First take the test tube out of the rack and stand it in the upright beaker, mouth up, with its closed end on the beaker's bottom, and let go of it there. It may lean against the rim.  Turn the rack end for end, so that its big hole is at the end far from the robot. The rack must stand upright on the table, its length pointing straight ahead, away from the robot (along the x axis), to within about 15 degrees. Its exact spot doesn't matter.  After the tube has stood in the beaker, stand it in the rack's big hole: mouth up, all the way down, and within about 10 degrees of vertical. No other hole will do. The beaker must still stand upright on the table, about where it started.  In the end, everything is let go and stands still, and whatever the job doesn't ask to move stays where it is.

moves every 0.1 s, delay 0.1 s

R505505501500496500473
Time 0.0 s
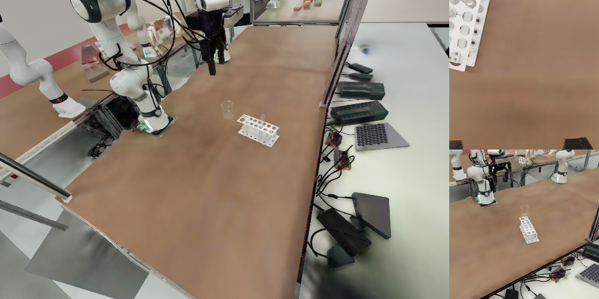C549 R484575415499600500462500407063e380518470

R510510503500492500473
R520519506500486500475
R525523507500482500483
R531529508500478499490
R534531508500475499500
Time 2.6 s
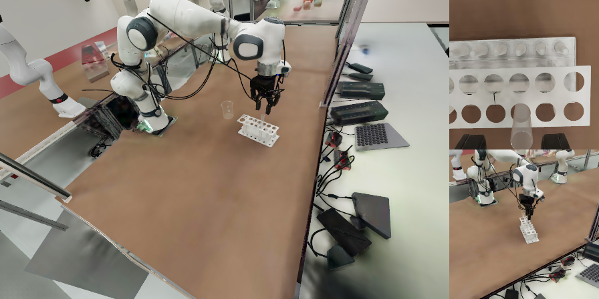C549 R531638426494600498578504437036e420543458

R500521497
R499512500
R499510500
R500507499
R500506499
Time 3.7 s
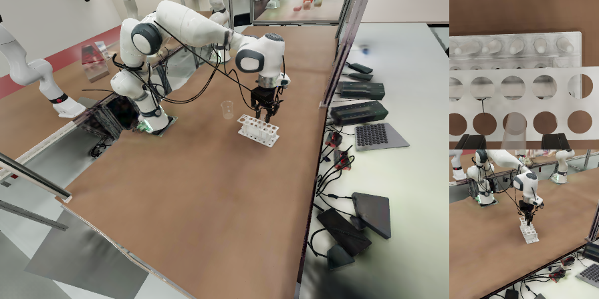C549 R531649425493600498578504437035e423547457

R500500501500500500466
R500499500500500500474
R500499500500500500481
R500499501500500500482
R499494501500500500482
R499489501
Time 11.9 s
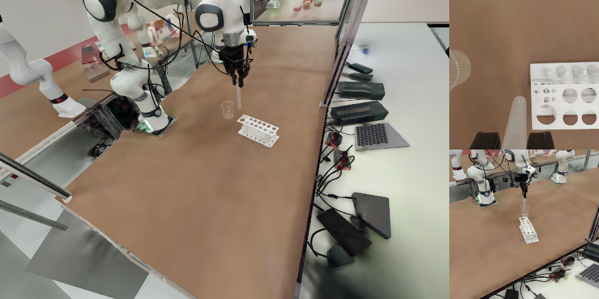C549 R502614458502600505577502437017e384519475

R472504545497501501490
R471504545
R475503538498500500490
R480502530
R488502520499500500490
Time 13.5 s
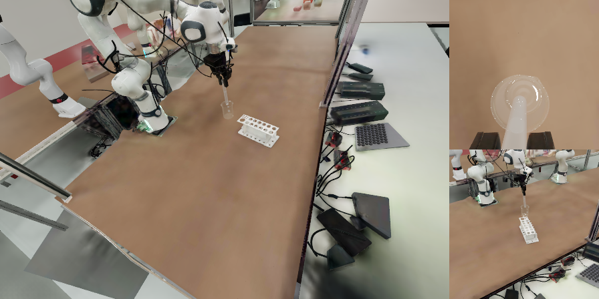C549 R484628482506599514577504436017e367516483

R496533492512500494490
R497534492512500494490
R498530493510499494490
R498524495509499495490
R499516498507500496490
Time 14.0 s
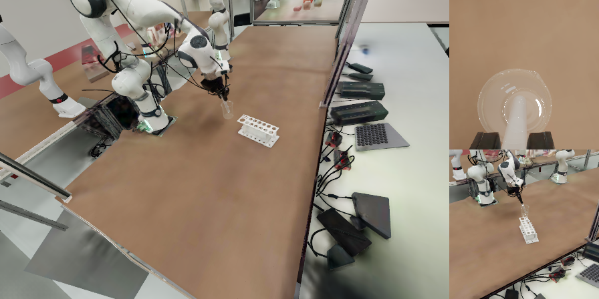C549 R481646477516593533578509438017e372517479

R500513498505500497490
R500509499
R501505500501499499490
hold
hold
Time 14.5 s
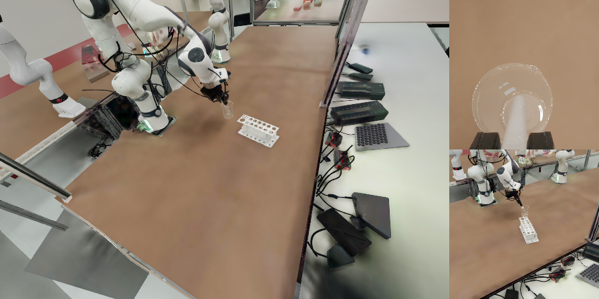C549 R480651476519590539578510438017e375517477

hold
hold
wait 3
R500500499500500500519
R499500499500500500519
R499500499500500500519
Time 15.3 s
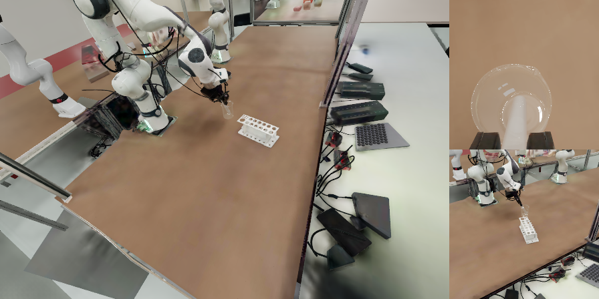C549 R480651476519590539578510439020e376517477

R499500499500500500513
R498494496500500500506
R496488494
R493473488
R491464484
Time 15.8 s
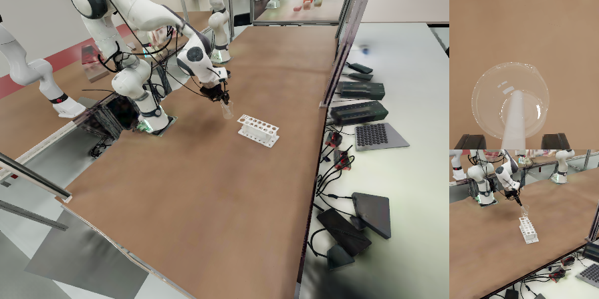C549 R480647474520590539578509439036e374517477

R508470471492500505500
R525483461484500509500
R545506461479500512500
R548519462478501512500
R539526469481501509500
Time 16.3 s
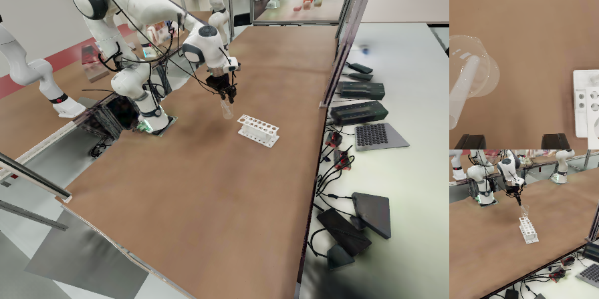C549 R491639458508598517578504437036e379518475

R530525477486500507500
R514519488493500504500
R507514494497501501500
R500506498
hold
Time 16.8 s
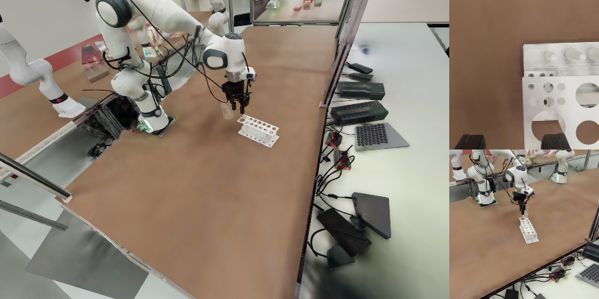C549 R501651449500600501577501437036e397524470

hold
R500498499
hold
hold
hold
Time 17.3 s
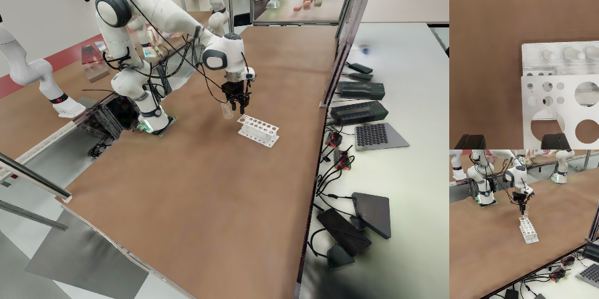C549 R501650449500600500577500436036e397524470

hold
R500505500
R499511499
R500518499
R501522498
R502519499
R502516499
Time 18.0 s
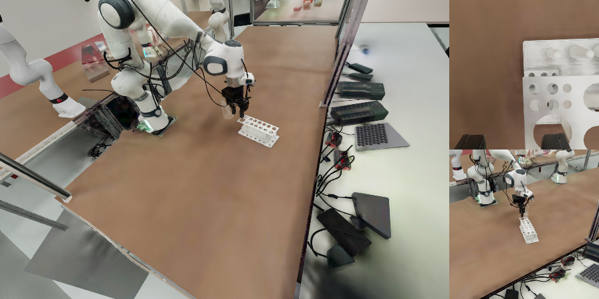C549 R500658449500600500577500436036e400526469

R501513500
R501513500
R501510500
R502507499
R501505499
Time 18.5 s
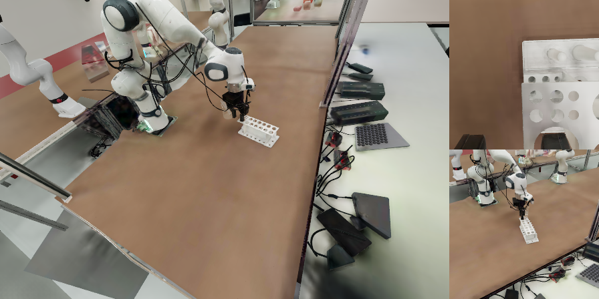C549 R500664449500600500577500436036e403527468

R501504500
R501503500
R501501500
hold
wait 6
R502500499500500501464
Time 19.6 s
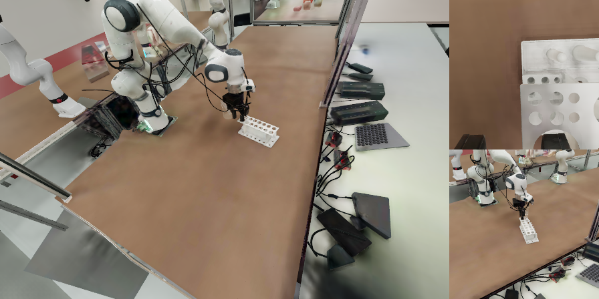C549 R501665449500600500577500436036e404528467

R504500497500500501464
R505500496500500501466
R504500496500500500474
R502500498500500500481
R501499499500500500489
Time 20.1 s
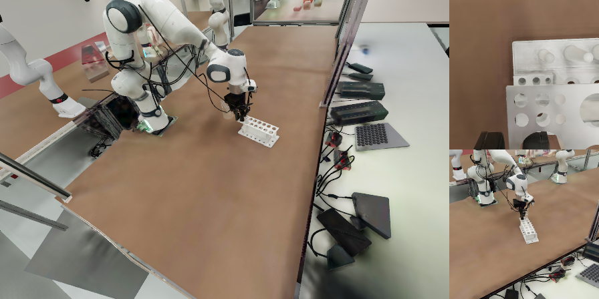C549 R502665447499600500577501436009e405529467

R500499500500500500493
R500499500500500500493
R500497500500500500493
R500495500
R500492501500501500493
R500489503500503500493
R501488508500509500493
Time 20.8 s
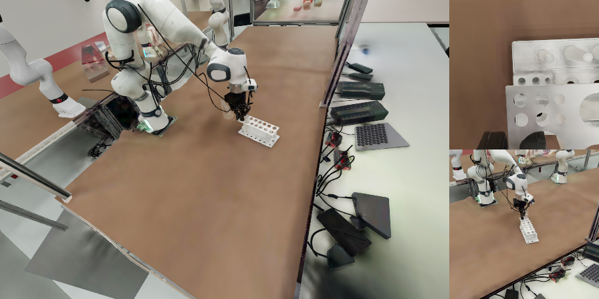C549 R503663447499600500576500435007e405529467

R502488513500513500493
R505492517500519500493
R507495519500525500493
R512498520500530500493
R516499521500534500493
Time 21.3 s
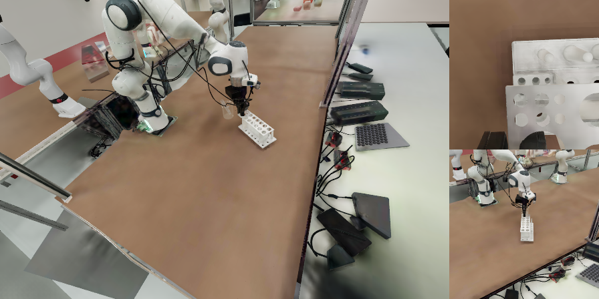C549 R505660455500600500548500412007e404528470

R520499516500535500493
R521499512500535500493
R522499505500535500493
R523500502500535501493
R524499497500535501493
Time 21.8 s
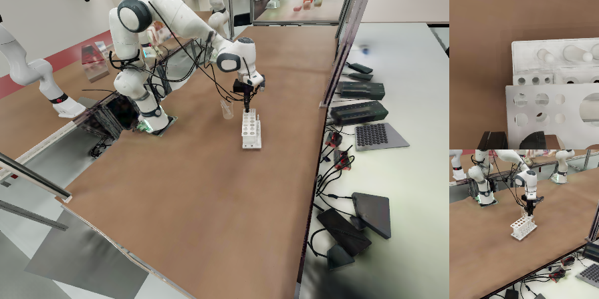C549 R516660461500600500481500402007e411532473

R524499493500535500493
R521498488500535500493
R519499485500535500493
R518499480500535501493
R517499477500535501493
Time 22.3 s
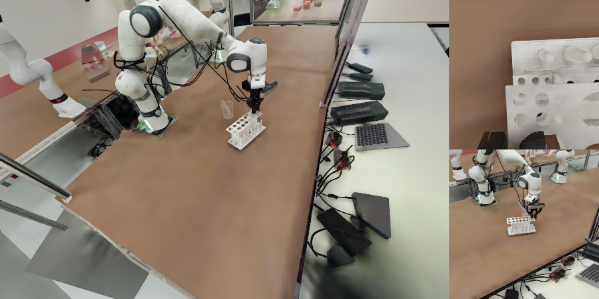C549 R527660455500600500423500436007e419539474

R513499474500535500493
R511498472500535500493
R505499470500535500493
R504498468500534500493
R499500472500530500493
